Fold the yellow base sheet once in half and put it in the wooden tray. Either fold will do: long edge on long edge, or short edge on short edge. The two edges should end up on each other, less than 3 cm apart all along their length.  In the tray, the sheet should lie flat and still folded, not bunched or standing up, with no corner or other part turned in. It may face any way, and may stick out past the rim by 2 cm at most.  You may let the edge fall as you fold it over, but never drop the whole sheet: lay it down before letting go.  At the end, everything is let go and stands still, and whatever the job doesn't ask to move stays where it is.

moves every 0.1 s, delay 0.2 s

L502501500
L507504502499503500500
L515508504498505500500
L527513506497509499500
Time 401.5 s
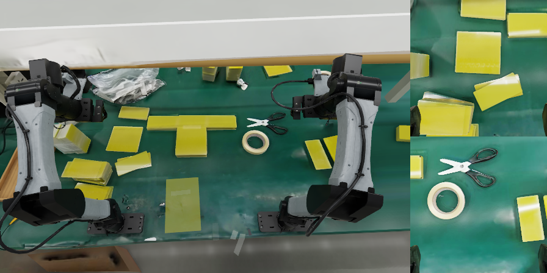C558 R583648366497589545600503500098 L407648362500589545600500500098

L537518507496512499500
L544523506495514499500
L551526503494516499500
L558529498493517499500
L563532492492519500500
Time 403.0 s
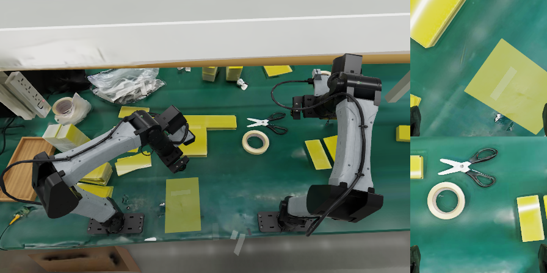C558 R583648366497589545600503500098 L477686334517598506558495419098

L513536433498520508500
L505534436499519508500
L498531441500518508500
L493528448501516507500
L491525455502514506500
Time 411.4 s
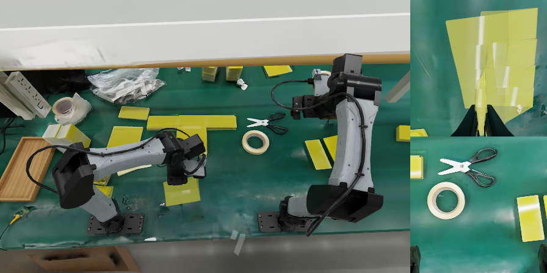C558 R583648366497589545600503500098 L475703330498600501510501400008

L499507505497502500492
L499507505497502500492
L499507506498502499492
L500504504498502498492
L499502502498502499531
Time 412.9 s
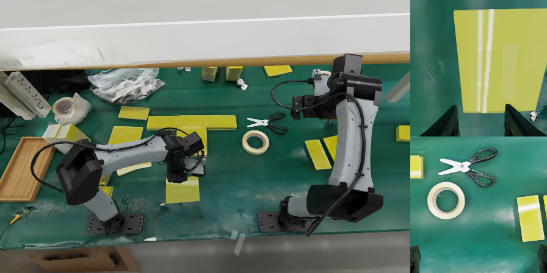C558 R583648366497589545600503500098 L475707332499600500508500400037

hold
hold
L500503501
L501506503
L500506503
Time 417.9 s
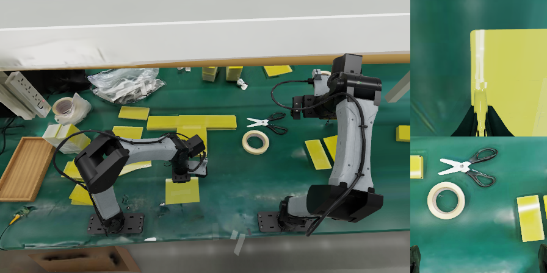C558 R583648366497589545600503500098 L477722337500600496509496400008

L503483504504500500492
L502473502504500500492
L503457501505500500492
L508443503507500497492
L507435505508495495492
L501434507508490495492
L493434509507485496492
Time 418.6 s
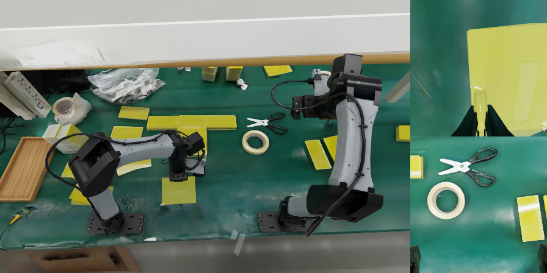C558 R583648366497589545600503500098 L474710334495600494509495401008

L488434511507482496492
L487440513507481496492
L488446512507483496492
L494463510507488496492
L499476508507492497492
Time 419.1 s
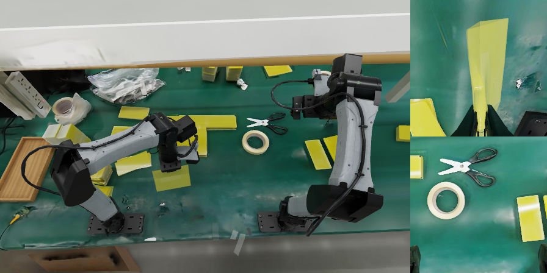C558 R583648366497589545600503500098 L468688335496600495526496404008

L500484505505495498492
L500486505505497498492
L501486505505497498492
L501487505505497498492
L501487505505497498492
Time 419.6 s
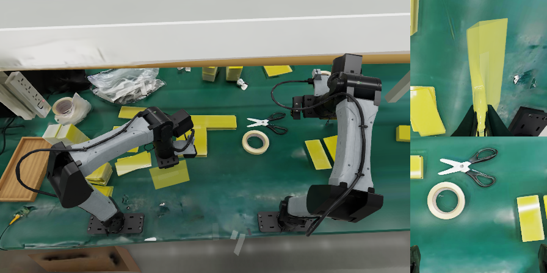C558 R583648366497589545600503500098 L468686336497600496530497405008

L501487505505498498492
L501486505505498498492
L501487505505498498492
L501487505505498498492
L501487505505498498492
L501487505505498498492
L501487505505498498492
L500488503504498498492
L500491502503499499492
L500495501
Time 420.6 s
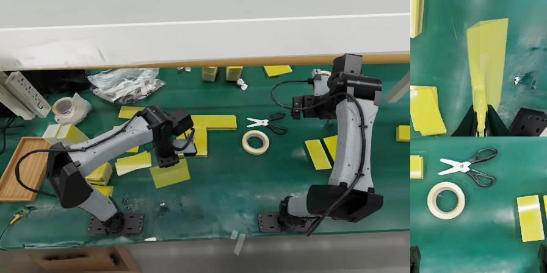C558 R583648366497589545600503500098 L468684336499600499532499405008

L500498501
hold
hold
L488496502501496499492
L477494504501493499492
L465492505501490499492
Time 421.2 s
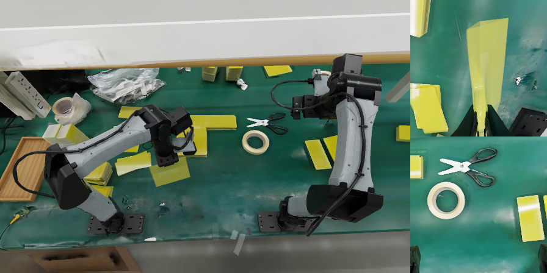C558 R583648366497589545600503500098 L468683337499600500532500405008

L458495503500489501492
L456498502499490502492
L456499502499491502492
L456499502499492502492
L456499502499493502492
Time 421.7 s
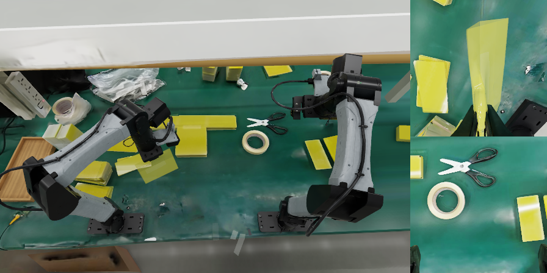C558 R583648366497589545600503500098 L452677340501600504551503414008

L470502500499497502492
L470502499499497502492
L466502499498495502492
L459500500498493501492
L471502499498497501492
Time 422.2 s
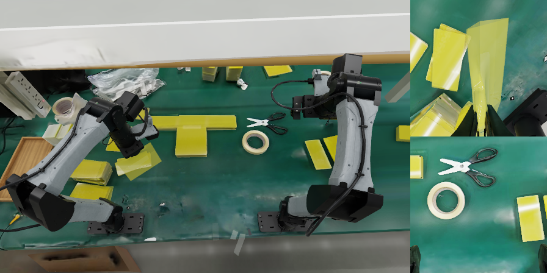C558 R583648366497589545600503500098 L436674342500600507563505422008

L472502499498498500492
L468502500498497500492
L461500500498494500492
L474501499
L475499500499498499492
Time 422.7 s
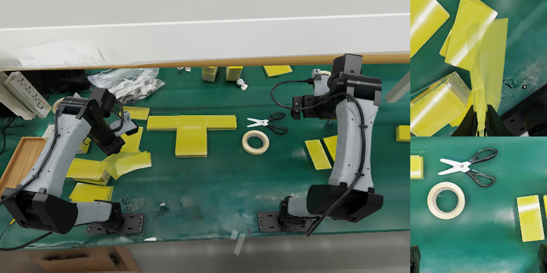C558 R583648366497589545600503500098 L420672343498600507574506433008

L470498502500497499492
L463496503501494499492
L476498503
L475499503500498499492
L470500504500496499492
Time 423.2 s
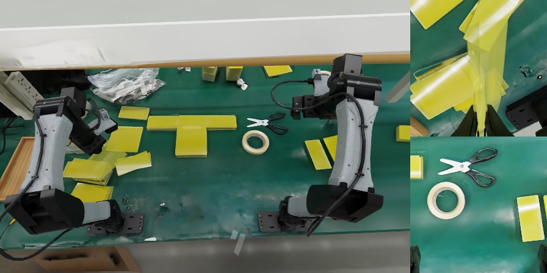C558 R583648366497589545600503500098 L406671342496600508582508443008

L462500504501493500492
L475501505501497499492
L474501506501497500492
L468501507501495500492
L460501507502492500492
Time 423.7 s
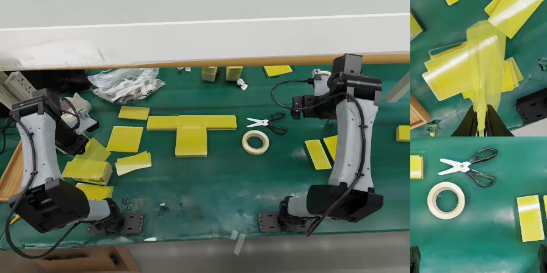C558 R583648366497589545600503500098 L394670341494599508588509453008

L472502506501496500492
L472503505501496500492
L467503505502495501492
L458503505502492501492
L471504504501496500492
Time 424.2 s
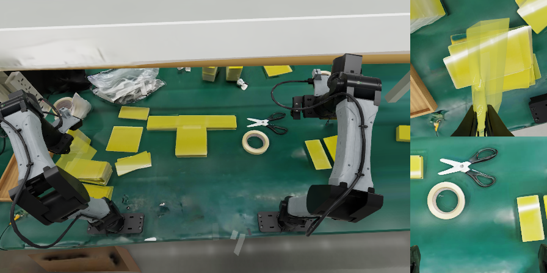C558 R583648366497589545600503500098 L379669341490599509594513467008

L471503505502496500492
L466503504502494500492
L458503505502492501492
L471505505501495500492
L471506505502495500492
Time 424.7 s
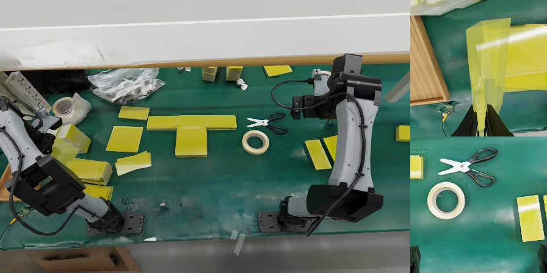C558 R583648366497589545600503500098 L364669340486598510597516481008

L465506504502492501492
L456507504503490501492
L470508504501493499492
L470511503500494499492
L466513504500495499492
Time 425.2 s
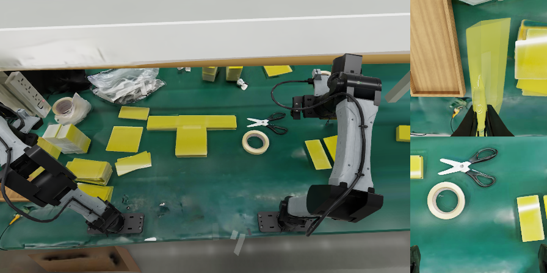C558 R583648366497589545600503500098 L350670339482598510598519493008

L458517503499494499492
L470516502499496499492
L471519503497499499492
L469521503496500499492
L462528503495501498492
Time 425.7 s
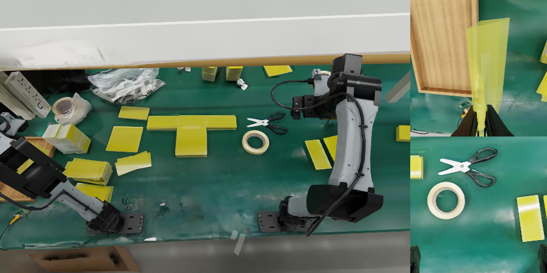C558 R583648366497589545600503500098 L338674339481598508598519500008

L472525500495502498492
L475528500495502498492
L475530502495503499492
L476530502496502499492
L482539500496502497492
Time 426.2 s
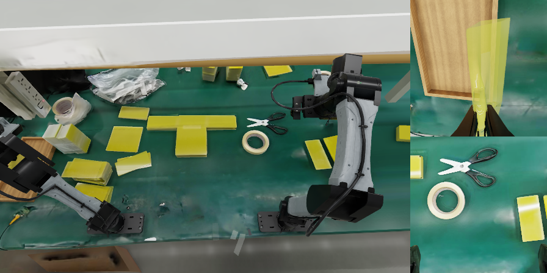C558 R583648366497589545600503500098 L326682339482598503598518501008

L486543500497502497492
L493536499497503496492
L495544497496503493492
L490549498496503494492
L481551498497502494492
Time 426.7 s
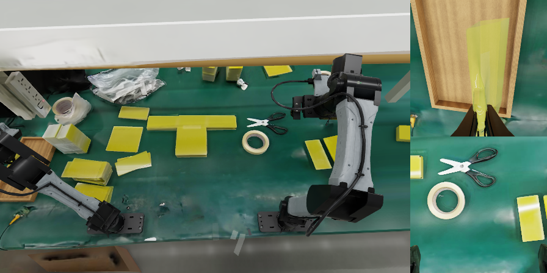C558 R583648366497589545600503500098 L319691340482598502598518501008

L477551497496502494492
L483537497497502495492
L478530500499503498492
L474527503500503499492
L479524503500503499492
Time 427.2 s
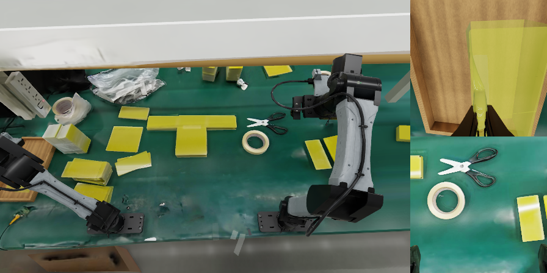C558 R583648366497589545600503500098 L312705339486599499599514501008

L484530501499503497492
L486530502499503498492
L487531502500503498492
L492533501499503496492
L497533501499503495492
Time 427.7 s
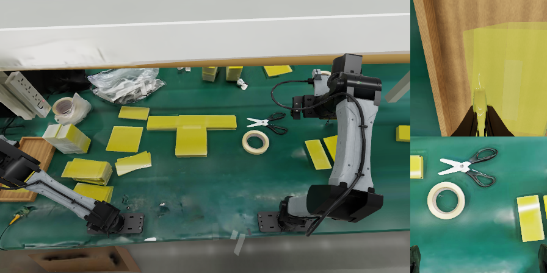C558 R583648366497589545600503500098 L302711339483598499598517501008

L500534501499503495492
L502531501499503495492
L503527501499503496492
L503526501500502496492
L503527500500502496492
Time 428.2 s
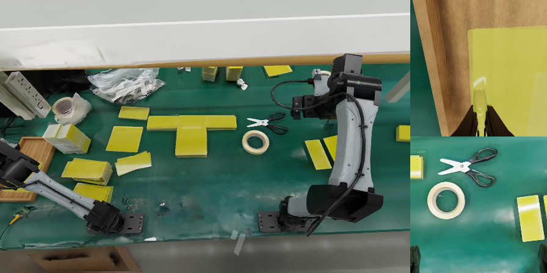C558 R583648366497589545600503500098 L300716339483599499599517500008

L505530499499502495492
L507532498499502494492
L508530498499502493492
L509527497498502493492
L509525498499502494492
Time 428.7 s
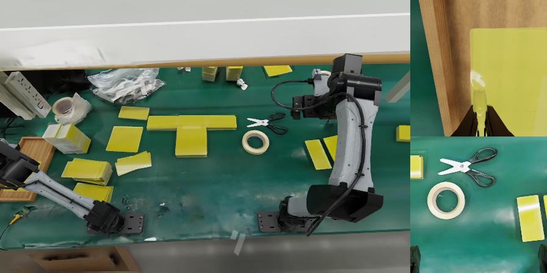C558 R583648366497589545600503500098 L298718340481598500598519500008

L508522498499502495492
L508521498499502495492
L508521498499502495492
L508521498499502495492
L509520498499502494492
L508520498499502495492
L508520498499502495492
L509521498499502494492
L508520498499502495492
L508521498499502495492
L508520498499502495492
L508520498499502495492
L508520498499502495492
L508520498499502495492
L508520498499502495492
L508520498499502495492
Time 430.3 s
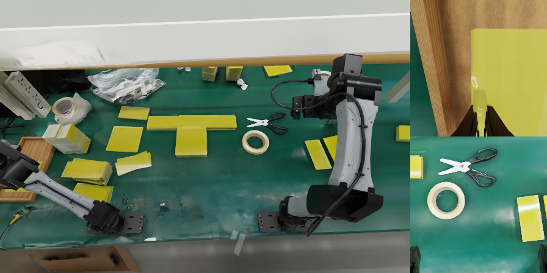C558 R583648366497589545600503500098 L298719339482598499598518500008

L509518498499502495492
L509518498499502495492
L509517498499502494492
L509517498499502494492
L508517498499502495515
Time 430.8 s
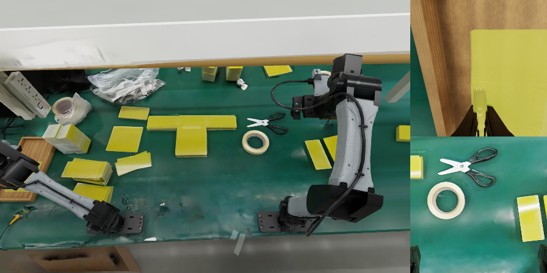C558 R583648366497589545600503500098 L298719339482598500598518500008

L508517499499501495515
L509517498499501494511
L513518498498501493500
L513518498498501493500
L513518498498501493500
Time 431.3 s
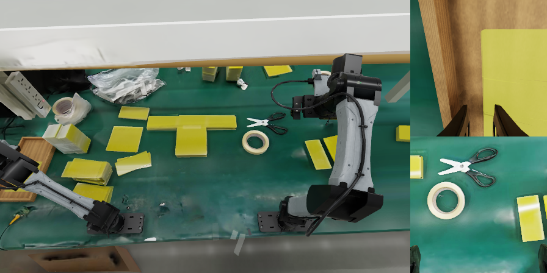C558 R583648366497589545600503500098 L297719339480598501598520499021

L513505498498501493500
L514492498498501493500
L516476498499501494500
L509461502502501499500
L505444506506500503500
L507429507509500506500
L506423509510500508500
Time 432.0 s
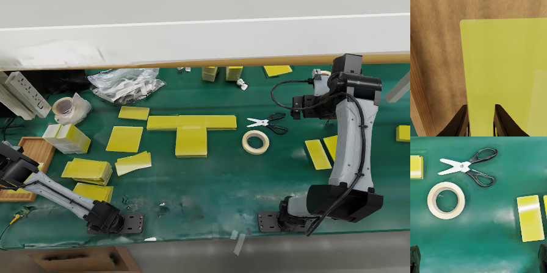C558 R583648366497589545600503500098 L305716337493600496600507499022

L504422509511500509500
L500442508509500508500
L498461507507500507500
L498474506505500505500
L498476505504500505500
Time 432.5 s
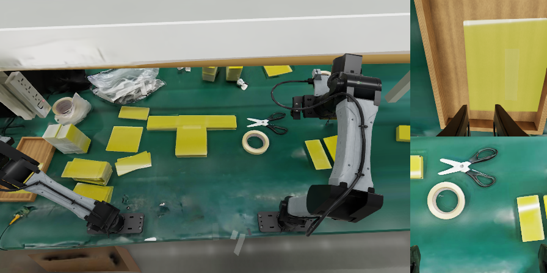C558 R583648366497589545600503500098 L308700338490599503600510499022

L498476504503500505500
L498476504503500505500
L498476504503500505500
L497476504503500505500
L497476504503500505500
L496476504504500506500
L496477504504499505500
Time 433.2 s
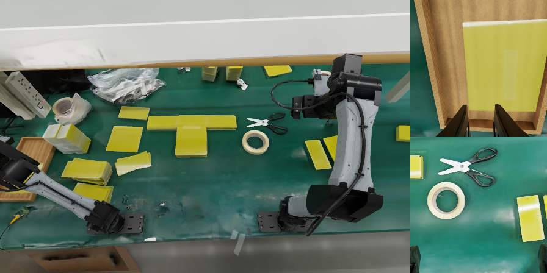C558 R583648366497589545600503500098 L308700338491600503600509499022

L498478503503500505500
L498477504503500505500
L498477504503500505500
L498478503503499505500
L498477503503500505500
L498477503503500505500
L498477503503500505500
L498477503503499505500
L498478503503499505500
L498478503503500505500
L498479503503500505500
L498479503503500504500
L498480503503500504500
L497480503503500505500
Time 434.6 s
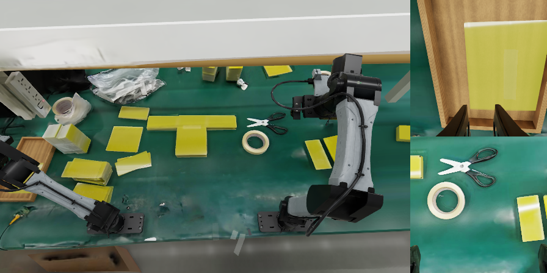C558 R583648366497589545600503500098 L308699338490599504600510499022

L497481504503500505500
L499481503503499504500
L499481503503499504500
L498481503503500504500
L499481503503500504500
L498481503503500504500
L498481503503500504500
L498481503502499504500
L498481503502500504500
L497481503503500504500
L498482503503499504500
L498482503502499504500
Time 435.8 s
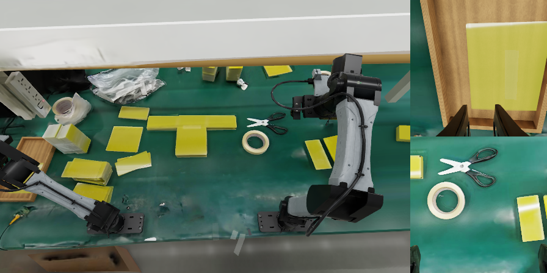C558 R583648366497589545600503500098 L308698338490599504599510499022

done
